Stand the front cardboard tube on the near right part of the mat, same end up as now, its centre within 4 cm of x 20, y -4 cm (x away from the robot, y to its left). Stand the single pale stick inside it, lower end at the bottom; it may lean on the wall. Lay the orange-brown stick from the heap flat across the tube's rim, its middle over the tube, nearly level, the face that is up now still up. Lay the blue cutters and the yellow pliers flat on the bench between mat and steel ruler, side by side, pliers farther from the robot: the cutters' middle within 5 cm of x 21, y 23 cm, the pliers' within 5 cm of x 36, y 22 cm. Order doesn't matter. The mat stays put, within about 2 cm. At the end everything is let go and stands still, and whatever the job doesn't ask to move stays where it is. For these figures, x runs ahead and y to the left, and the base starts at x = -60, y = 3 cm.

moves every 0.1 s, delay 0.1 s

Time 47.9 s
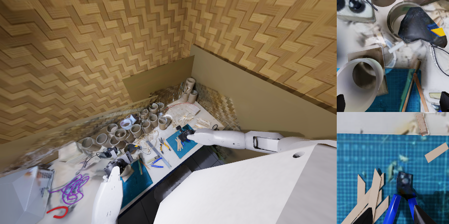C555 R531723331477594526578502562038e634626281 L422682275476591534582500558089e450640150 E465556

R504499505
R502498505
R501498504
R501498504
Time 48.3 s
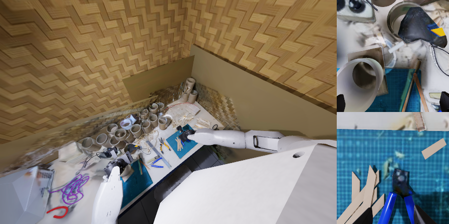C555 R532725331478594526578501562038e635625282 L422682275476591534582500558089e450640150 E465556

R501498503
R501499502
hold
hold
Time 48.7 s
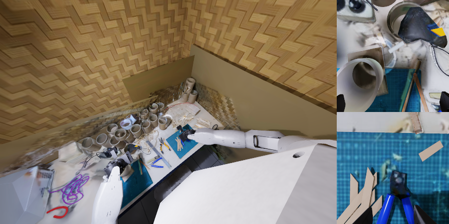C555 R532724332478594526578501562038e635625282 L422682275476591534582500558089e450640150 E465556

hold
R499502502
R499504504500501500500
R499504505
R499504503
R497505503
R496504502500501500500
